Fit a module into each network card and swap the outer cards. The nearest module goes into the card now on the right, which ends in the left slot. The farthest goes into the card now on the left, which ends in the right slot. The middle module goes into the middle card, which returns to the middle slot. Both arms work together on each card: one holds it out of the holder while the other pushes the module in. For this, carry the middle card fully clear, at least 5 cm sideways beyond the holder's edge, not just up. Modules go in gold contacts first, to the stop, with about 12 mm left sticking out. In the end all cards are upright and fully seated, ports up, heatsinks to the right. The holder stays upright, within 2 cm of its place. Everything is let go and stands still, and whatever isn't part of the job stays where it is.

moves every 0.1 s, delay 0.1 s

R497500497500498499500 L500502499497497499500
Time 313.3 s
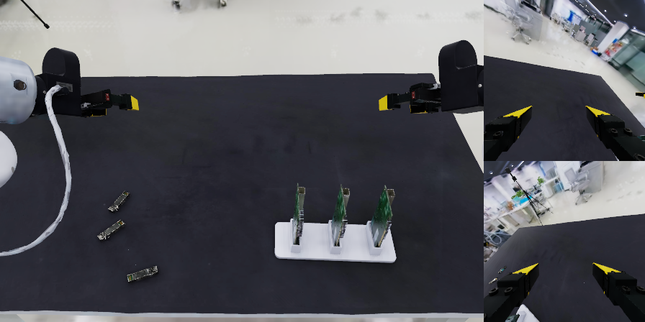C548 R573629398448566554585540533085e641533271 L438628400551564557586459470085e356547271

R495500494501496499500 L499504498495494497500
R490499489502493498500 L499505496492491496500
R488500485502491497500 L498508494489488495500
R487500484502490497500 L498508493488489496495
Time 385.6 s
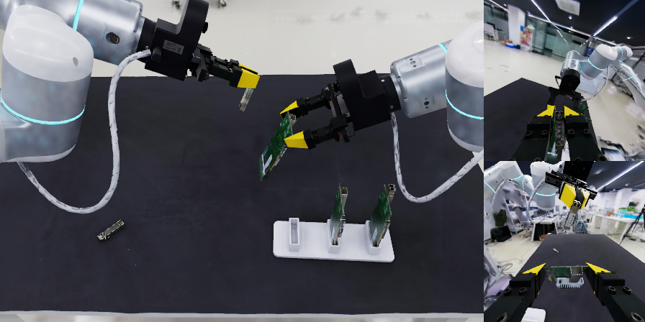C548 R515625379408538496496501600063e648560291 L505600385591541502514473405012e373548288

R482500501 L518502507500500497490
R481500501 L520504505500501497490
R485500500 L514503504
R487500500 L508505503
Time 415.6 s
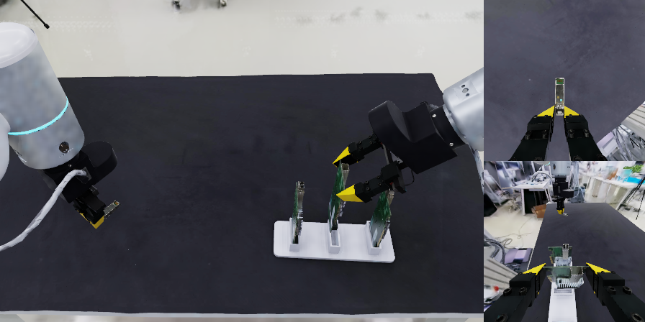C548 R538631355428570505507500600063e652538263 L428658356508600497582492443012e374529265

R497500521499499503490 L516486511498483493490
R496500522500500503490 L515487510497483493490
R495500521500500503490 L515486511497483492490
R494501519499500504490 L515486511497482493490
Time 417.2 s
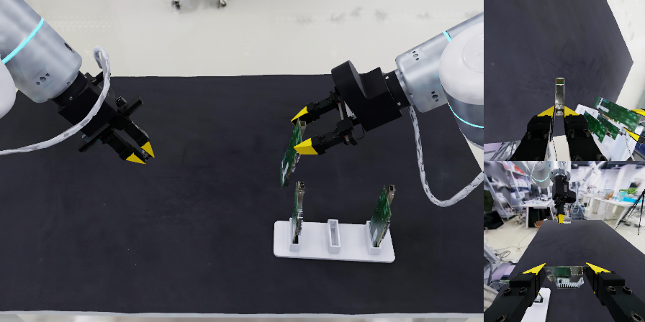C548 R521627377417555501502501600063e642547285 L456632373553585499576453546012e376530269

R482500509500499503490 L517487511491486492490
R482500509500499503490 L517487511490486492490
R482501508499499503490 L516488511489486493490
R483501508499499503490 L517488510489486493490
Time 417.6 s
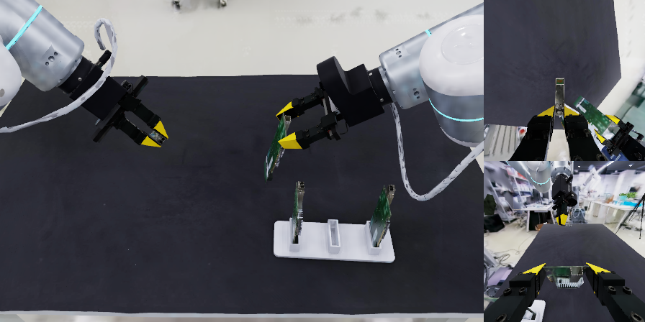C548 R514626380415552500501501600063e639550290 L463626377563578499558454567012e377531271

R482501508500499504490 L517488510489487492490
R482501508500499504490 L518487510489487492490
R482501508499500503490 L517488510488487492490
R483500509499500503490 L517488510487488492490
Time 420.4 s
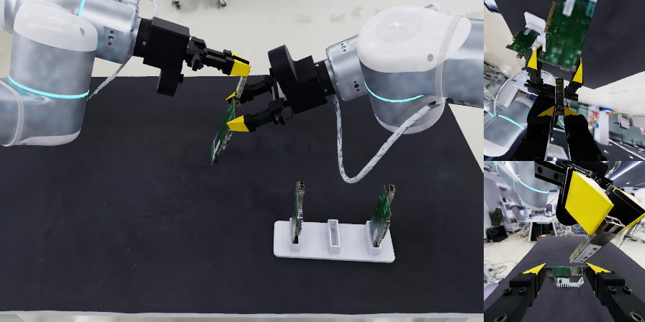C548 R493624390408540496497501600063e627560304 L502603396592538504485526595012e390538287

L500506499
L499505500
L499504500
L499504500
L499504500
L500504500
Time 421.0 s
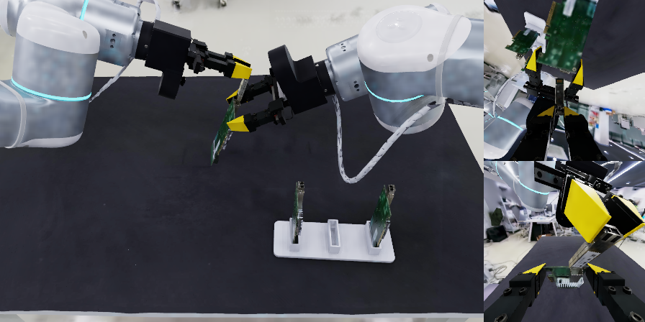C548 R493624390408540496497501600063e627560304 L502604396592538504485527595012e390538288

L500502500
hold
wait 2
L499499500499499499490
L499498500499499498490
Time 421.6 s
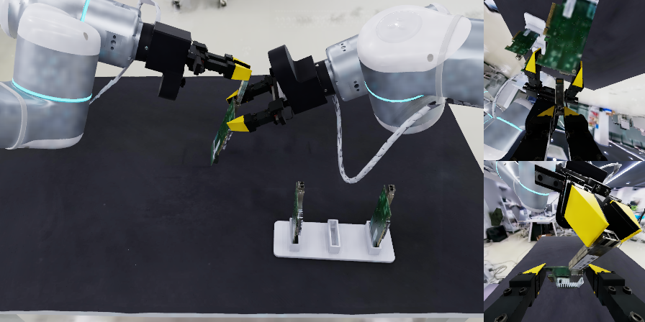C548 R493624390408540496497501600063e627560304 L502604396593538504485528595012e390538288

L499498500
hold
hold
hold
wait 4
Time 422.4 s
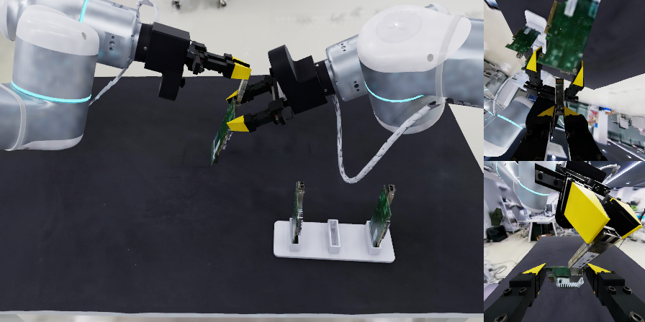C548 R493624390408540496497501600063e627560304 L502604396593537504485528595012e389538288

L501501500500500502490
L502502500500501505490
L504502500500502507490
L505500501499502507490
L504502501499502506490
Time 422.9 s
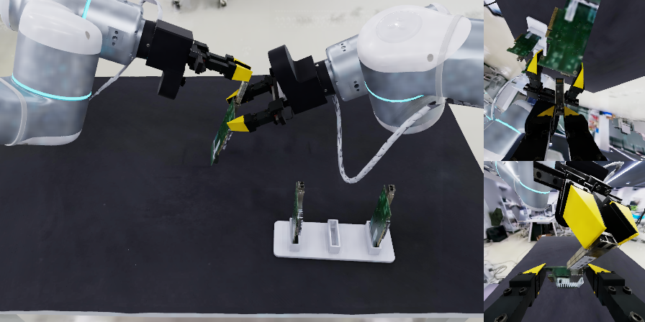C548 R493624390408540496497501600063e627560304 L503605396590544502484529595012e391538288

L502504502500502505490
L500505502500501503490
L499505501
L499505500
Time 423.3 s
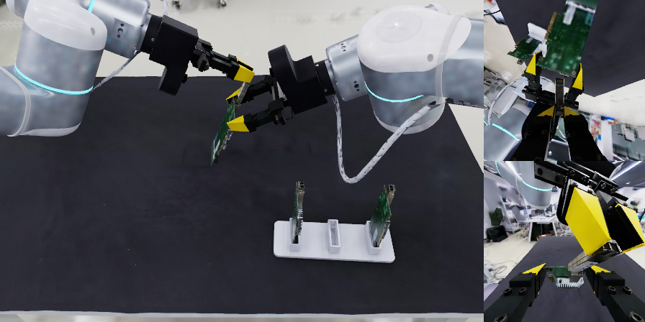C548 R493624390408540496497501600063e627560304 L503606396588547500485528595012e394537289

L499505500
L500506502
L501506504
L500504503
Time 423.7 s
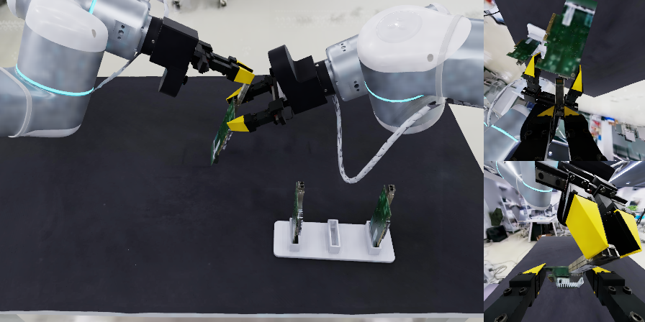C548 R493624390408540496497501600063e627560304 L503607397588547500485528595012e394538289

L501503504
L501503504
L501503502503500499490
L501503500505501499490
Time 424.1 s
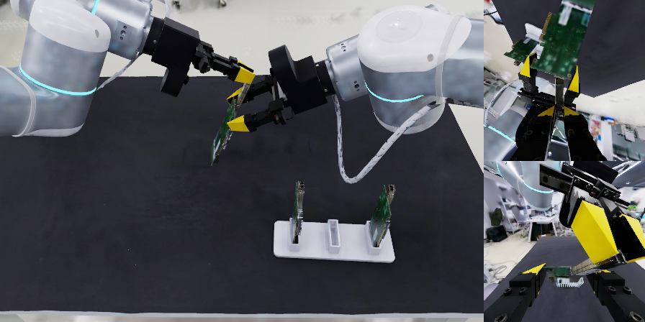C548 R493625391408540497497501600063e627560304 L504608398589546501486525596012e394539290

R499499498 L499503497506502498490
R498499497 L497502495507502497490
R498499497 L496502495506501497490
R498499498 L496502497503501498490
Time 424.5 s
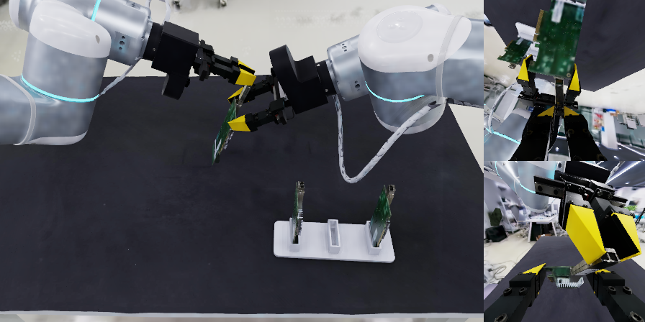C548 R493625390408540497497501600063e628560304 L503608396590543503489516598012e392539290

R498498498 L496502497503501499490
R499499499 L497501497505501498490
L496502496506501497490
L496502497504501498490
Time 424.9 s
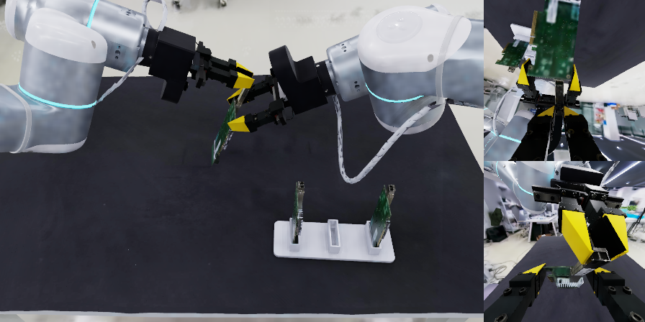C548 R493625390408540497497501600063e628560304 L503608395592540504492509599012e389540289

L496503497503501499490
L496503497504501499490
L496503497503501498490
L496503497502501498490
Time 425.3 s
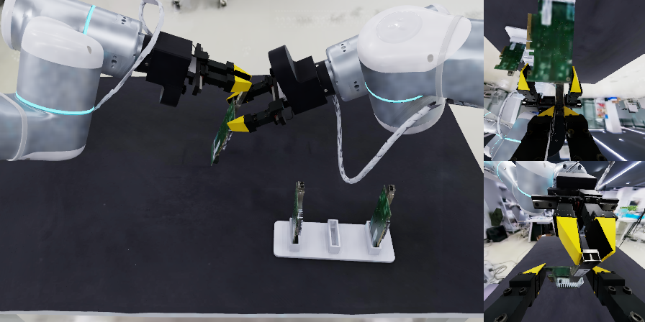C548 R492624390408540496496501600063e627560304 L502609394593538504494503600012e386541289

L497504498502501499490
L497504498
L497505498
L497504498501500500490
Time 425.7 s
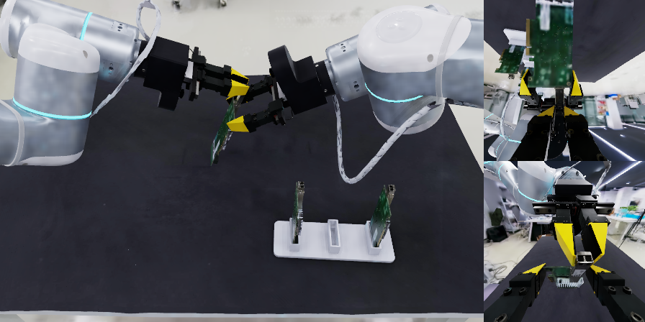C548 R492624390408540496496501600063e627560304 L500610393593537504495501600012e385541289

L498504499
L498505499
L498506500
L498506500
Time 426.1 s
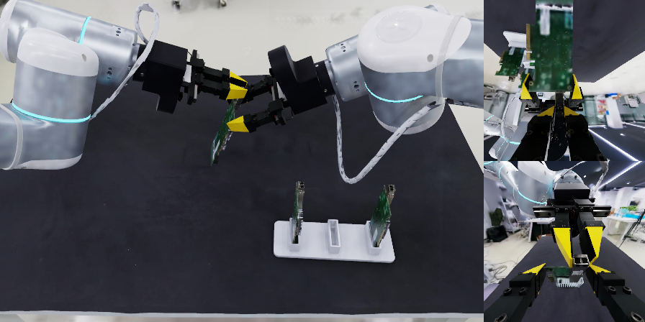C548 R492624390408540496496501600063e627560304 L500611393593536504495500600012e384542289

L498506500
L498506500
L497507500
L498507500
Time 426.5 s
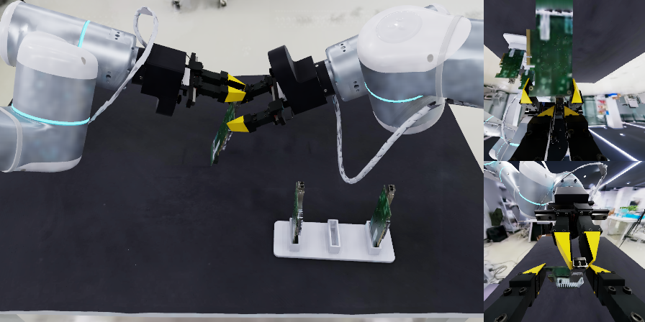C548 R492624390408540496496501600063e627560304 L499613393593536504495500600012e384542289

L498507500
L498507500
L498507500
L498506500
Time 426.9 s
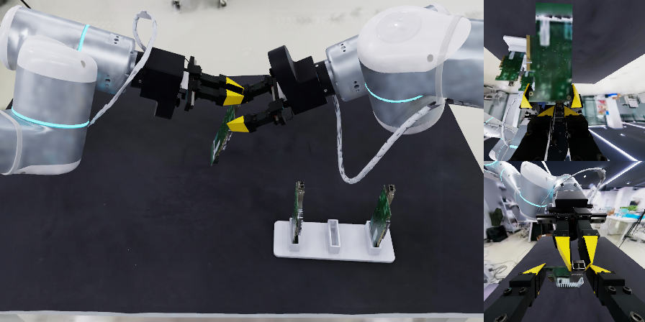C548 R492624390408540496496501600063e627560304 L498615393593536504495500600012e384543289

L498507499
L498507499
L498507500
L499506500
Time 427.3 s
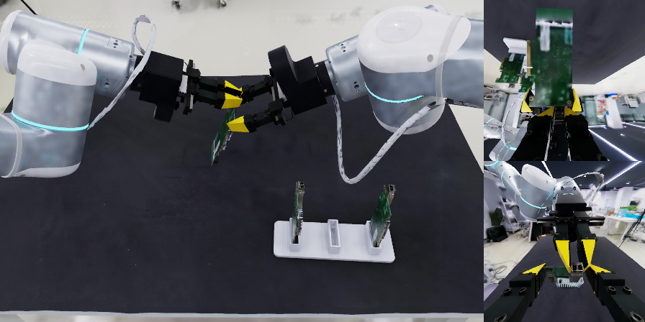C548 R493625390408540496496501600063e627560304 L498616393593536504495500600012e383543289

L498507500
L497508500
L497508500
L496510500
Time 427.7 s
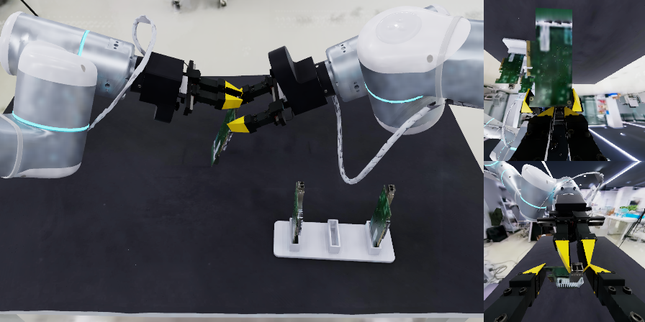C548 R493625390408540496497501600063e627560304 L498617393593536504496500600012e383544290

L496511500
L495512500
R500498500 L500500500500500500490
R499497500
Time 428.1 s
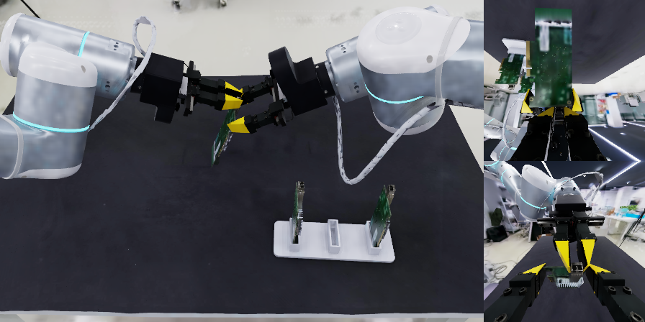C548 R493625390408540496497501600063e627560304 L498617393593536504496499600012e383544290

R499497500
L499502500
L499503500
L499503500
L499502500500500500505
L499502500
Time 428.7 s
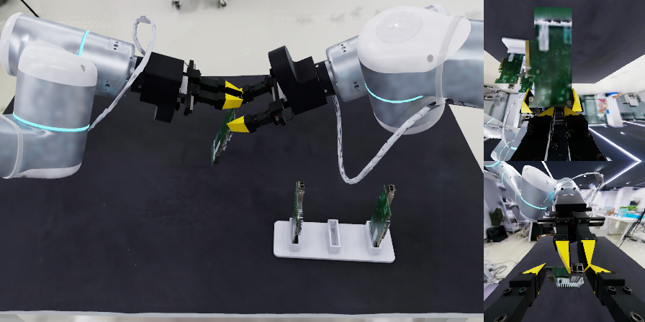C548 R493625390408540496497501600063e627560304 L498616393593535504496499600012e383544290

L499502500500500500514
L499502500500500500506
L498501500500500500507
R501503500 L499499500
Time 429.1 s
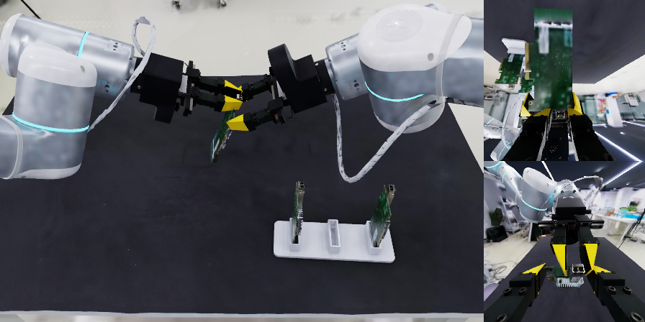C548 R492624390408540496496501600063e628560303 L498617393593535504496499600021e383544290

R507504497500501498490 L497498500
R513504494501501496490 L495496500
R523505489502502493490 L490493500500500500505
R530505486502502490490 L486490500
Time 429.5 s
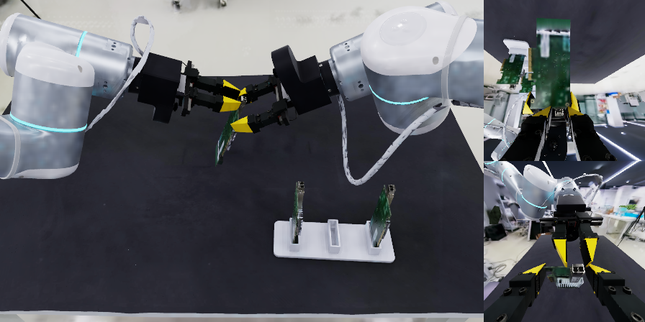C548 R497625389410544499499500600063e629557300 L496616392593535504496499600025e382544289

R534506483502502489490 L483487504500499500507
R534504484502502490490 L483486506500499500505
R534505483502502490490 L484485509501499500508
R535505484502503489490 L485485512501499500506
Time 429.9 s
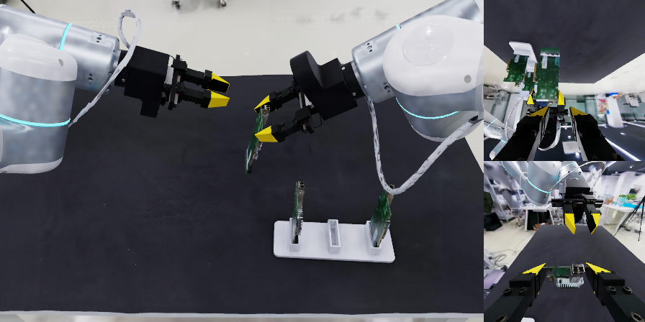C548 R509626383417556503502498600063e634548292 L490612393593536504496500600034e380542287

R534506483502502489490 L486485514500500500510
R533505482502502489490 L486485515501500500508
R532505481502503489490 L486486516501499500510
R531505478503502489490 L487487514500499500507
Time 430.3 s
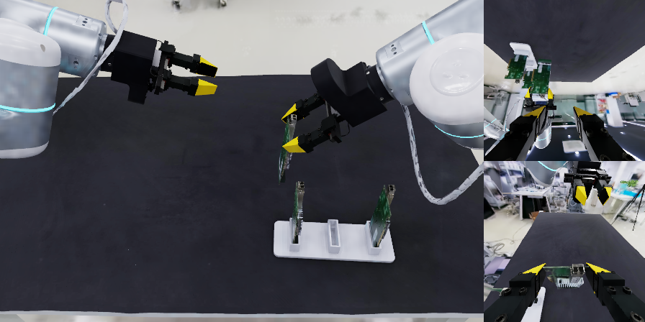C548 R521628377427568508506494600063e637540282 L485607398593536504496500600047e379542286

R527506473502502489490 L492491510
R524506470502502488490 L497495505
R516506465502502488490 L501499501
R510506462502502488490
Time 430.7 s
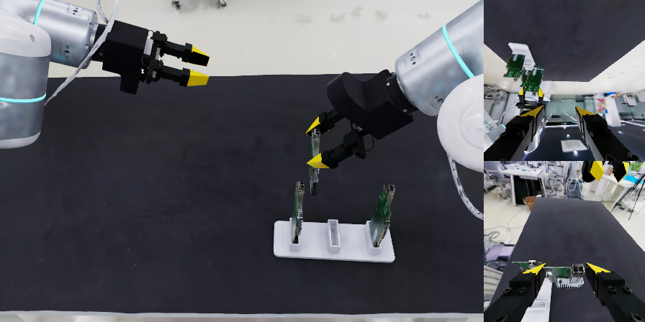C548 R530629368439578513509490599063e638533272 L483605400593536504495500600050e379542286

R505507461502501489490
R502506464501500491490 L501498500
R502505473501500493490 L501498500
R501504479501500494490
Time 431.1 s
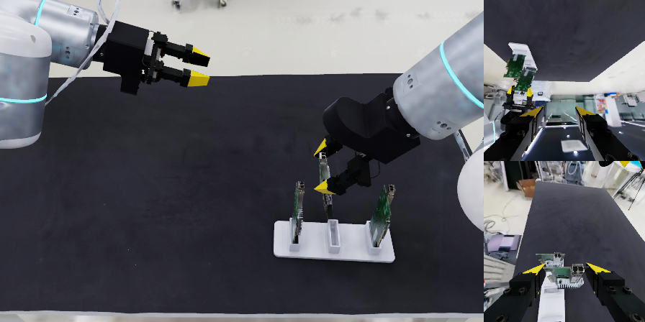C548 R531630356449585516510487599063e638527264 L483605400593536504495500600050e379543286

R502505482500500495490
R501506483500500496490
R501505486500501497490
R501505490
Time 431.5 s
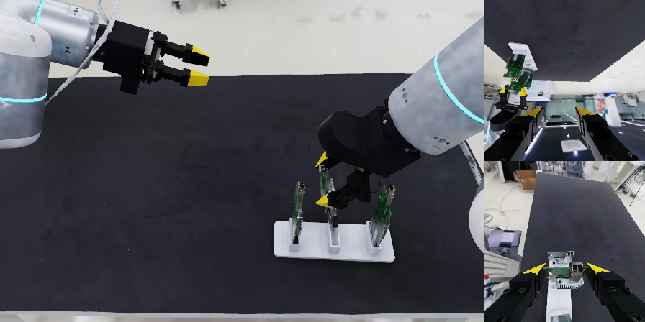C548 R531631350454587518510486598063e637525261 L483605400593536504495500600050e379543286

R502506494500500498490
R502507496
R502508495
R502509495
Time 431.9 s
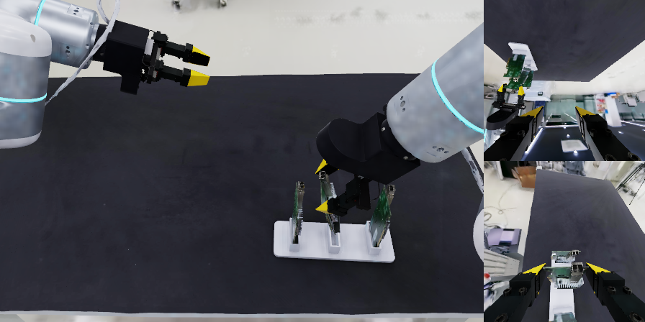C548 R531632349455587518510485598063e637525260 L483605400593536504496500600050e379543286

R501510495499500498490
R501510496
R501507497
R502505497
